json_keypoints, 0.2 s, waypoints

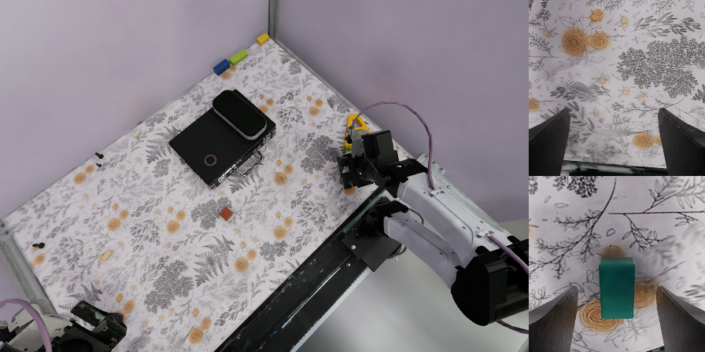R 148 -375 18, 39 -18 -90, -43 -90 -1, 61. L 264 333 198, 54 6 -84, 10 -99 -1, 70. Camera 152 -10 765, 24 -20 -95, -66 -75 0
{"right": {"points": [101.4, -353.3, 126.7, 165.6, -338.2, 18.5, 130.6, -411.5, 18.0]}, "left": {"points": [199.6, 325.3, 298.7, 268.9, 288.1, 197.5, 260.0, 377.4, 198.4]}}

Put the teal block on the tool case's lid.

{"right": {"points": [101.6, -353.4, 126.6, 165.6, -338.8, 18.5, 131.1, -411.2, 18.0]}, "left": {"points": [199.6, 325.1, 298.6, 269.0, 287.8, 197.5, 259.9, 377.7, 198.5]}}
